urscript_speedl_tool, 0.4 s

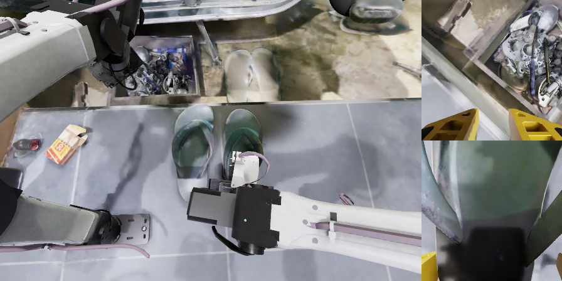R 81 526 30, 8 96 28, 99 -4 -12, 93. L -232 439 318, -38 85 36, 71 2 70, 23. Camera 719, 2 95 30, 100 -2 0

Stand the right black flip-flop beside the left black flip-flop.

speedl(in_tool([0.014, 0.012, -0.070, 0.07, -0.03, 0.14]), a=5) # right
rq_move(0) # right
speedl(in_tool([0.000, 0.000, 0.000, 0.00, 0.00, 0.00]), a=5) # left
rq_move(191) # left
